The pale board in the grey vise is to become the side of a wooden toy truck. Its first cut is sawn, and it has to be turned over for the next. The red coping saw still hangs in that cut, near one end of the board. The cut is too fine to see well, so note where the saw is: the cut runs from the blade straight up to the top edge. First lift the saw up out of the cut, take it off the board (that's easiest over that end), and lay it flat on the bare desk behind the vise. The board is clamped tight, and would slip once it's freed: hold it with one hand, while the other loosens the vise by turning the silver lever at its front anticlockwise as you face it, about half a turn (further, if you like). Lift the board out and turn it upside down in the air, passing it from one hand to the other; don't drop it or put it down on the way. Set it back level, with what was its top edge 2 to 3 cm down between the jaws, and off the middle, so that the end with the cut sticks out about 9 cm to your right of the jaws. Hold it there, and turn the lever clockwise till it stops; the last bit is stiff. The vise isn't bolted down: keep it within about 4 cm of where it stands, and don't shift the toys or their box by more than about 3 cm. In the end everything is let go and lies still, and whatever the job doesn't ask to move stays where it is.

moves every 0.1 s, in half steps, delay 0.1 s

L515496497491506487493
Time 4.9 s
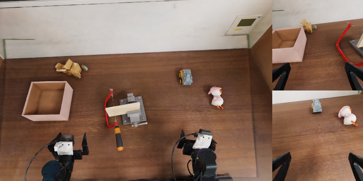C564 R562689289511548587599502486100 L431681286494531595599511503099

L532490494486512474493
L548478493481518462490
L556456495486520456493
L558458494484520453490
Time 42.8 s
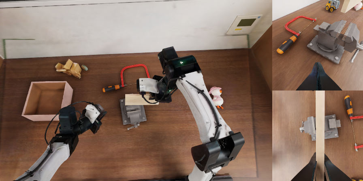C564 R512663319463593497490499599009 L462690312562549561570501428000

R498514501508482490492 L499494503
R500516500503492498492 L499494503
R497520495 L501496502
R496518491497496502492 L501496502
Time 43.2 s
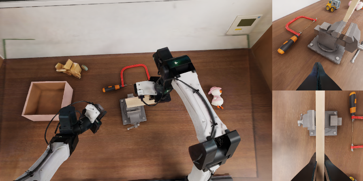C564 R513666320468595498483496598009 L462690312562549561570501428000

R494512490
R494504490
R494498490
R494494490
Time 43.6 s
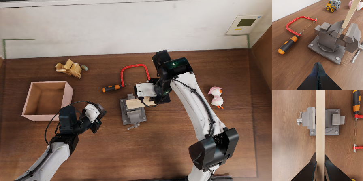C564 R513669320469595497482497598009 L462690312562549561570501428000

R494492490
R494492490
R494490490
R494490490
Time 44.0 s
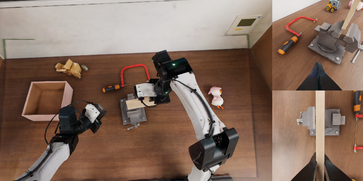C564 R513670320469595497482497598009 L462690312562549561570501428000

R494488490
R493490493
R494492494
R498496497
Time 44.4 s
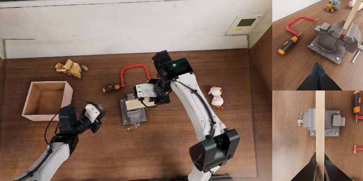C564 R512668319467594497481497598009 L462690312562549561570501428000

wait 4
R501504497497500499492
R501508494496500498492
R501512497
R502516499494500499492
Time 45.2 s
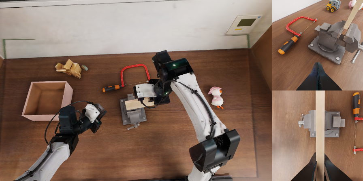C564 R512669319467594496481497598009 L462690312562549562570502428000

R500512500
R500510500
R499510503
R499510503
R499510503
R499510503
R499510503
R499510503
R499510503
R499510503
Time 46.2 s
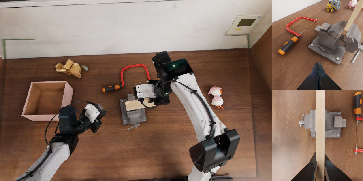C564 R512669318467594496481498598009 L462690312562549562570502428000

R501508502
hold
hold
hold
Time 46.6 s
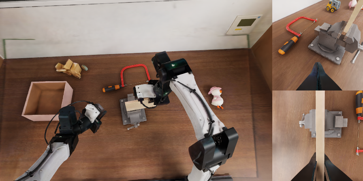C564 R512670318467594495481499598009 L462690312562549562570502428000

R501504502 L516516480500488500500
R501506502499500498492 L532530461499474498500
R500508500 L525548451490474499500
R501510502496500498492 L515570445480462499500
R501510502 L516570447484454501500
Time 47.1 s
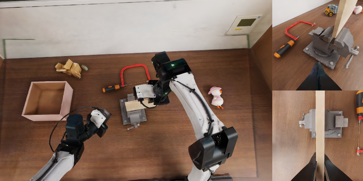C564 R512671319468594494481500598009 L469690307558544569575505434000

R499508503 L508564452486460500500
R499506503499500498492 L500568460484452501500
R499508503 L505570459487446501500
R500512504496500498492 L513580454485444503500
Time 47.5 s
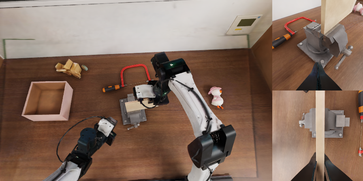C564 R512672319468594492481501598009 L477694301551543575582502443000

R500516504 L501588461483438506500
R500524504500500500492 L492580477487436509500
R504530502506502501492 L492566488493436507500
R506530498 L486534504499448503500
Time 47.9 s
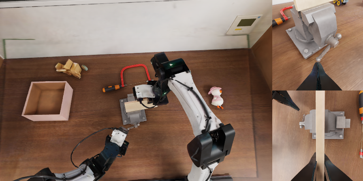C564 R511674319466594492481502598009 L486706293536550579591500459000

R510524494500500500492 L490522511504454500500
R511506498 L492524510504460502500
R511504498502500503492 L500532504500466507500
R509498496 L489526502500474507500
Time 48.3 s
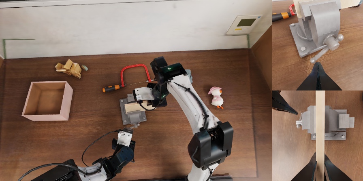C564 R511680319466594491481503598009 L490709294520549585597499477000

R508494497 L488522503500476504500
R508490497 L488526500500480507500
R507490496 L492528498498482508500
R507490496 L491528497499484510500
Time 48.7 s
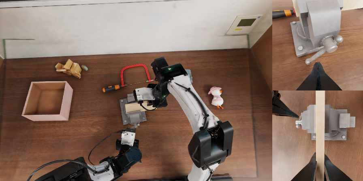C564 R511680319465593491481503598009 L492710295514549586599498485000

R508490497 L491526497499484510500
R506488498 L491528497499484510500
R504488500 L491526497501486509500
R503488498 L486522497501488509500
